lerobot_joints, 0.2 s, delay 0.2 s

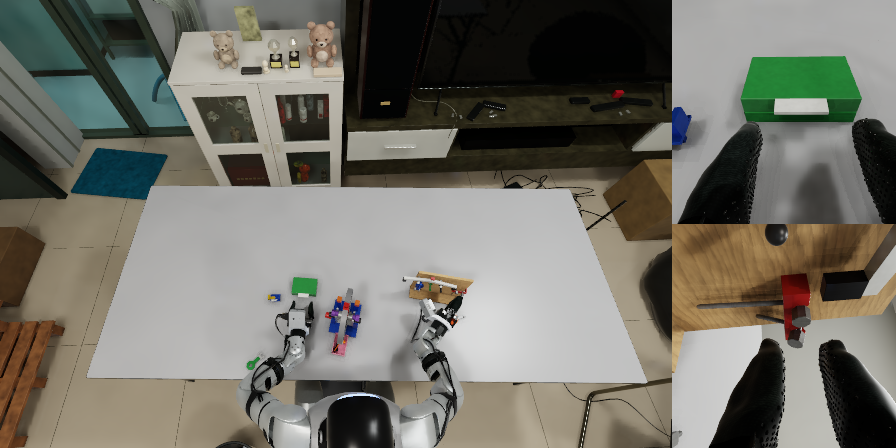R joints -18 -41 43 26 6 45 -52, 352 -361 90, 76 -65 4, -9 -5 99, 20. L joints -27 43 -77 15 -65 -25 37, 361 148 35, 96 -7 -26, -7 -100 0, 47. Camera 28 42 1169, 49 -1 -87, -1 -100 0
{"right_j1.pos": -17.8, "right_j2.pos": -41.3, "right_j3.pos": 43.0, "right_j4.pos": 26.4, "right_j5.pos": 6.2, "right_j6.pos": 45.4, "right_j7.pos": -52.1, "right_grip.pos": 25, "left_j1.pos": -27.2, "left_j2.pos": 43.3, "left_j3.pos": -77.2, "left_j4.pos": 15.0, "left_j5.pos": -64.6, "left_j6.pos": -24.9, "left_j7.pos": 37.0, "left_grip.pos": 61}

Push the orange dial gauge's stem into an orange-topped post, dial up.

{"right_j1.pos": -12.0, "right_j2.pos": -37.0, "right_j3.pos": 29.8, "right_j4.pos": 7.4, "right_j5.pos": 13.8, "right_j6.pos": 58.4, "right_j7.pos": -62.7, "right_grip.pos": 27, "left_j1.pos": -27.2, "left_j2.pos": 43.3, "left_j3.pos": -77.2, "left_j4.pos": 15.0, "left_j5.pos": -64.6, "left_j6.pos": -24.9, "left_j7.pos": 37.0, "left_grip.pos": 62}
